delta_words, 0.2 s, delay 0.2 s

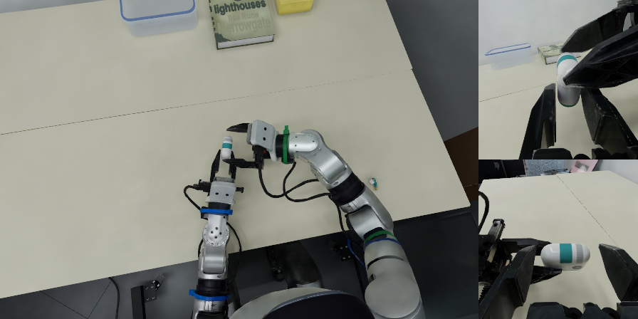R -18 642 208, -93 34 11, 11 -2 99, 63. L -27 668 194, 11 -1 99, 99 13 -10, 21. Camera 762, 1 96 27, 100 -1 0

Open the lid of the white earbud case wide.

R left 2 down 6 near 1 tipleft 1 close 4 L close 21
